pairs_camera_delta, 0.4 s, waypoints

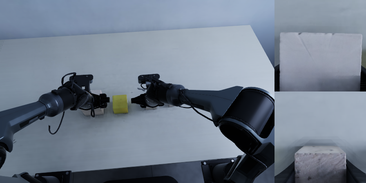R 58 44 731, 0 20 98, 100 -6 2, 48. L -185 47 691, -3 18 98, 100 -7 4, 86. Camera 694, 0 -46 -89

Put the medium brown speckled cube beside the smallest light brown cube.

R: position x=-1 y=-2 z=+3 rotation rx=+1.2 ry=-0.4 rz=-0.4 grip=+23 | L: position x=-1 y=+5 z=+5 rotation rx=-1.1 ry=-0.4 rz=+0.2 grip=+14
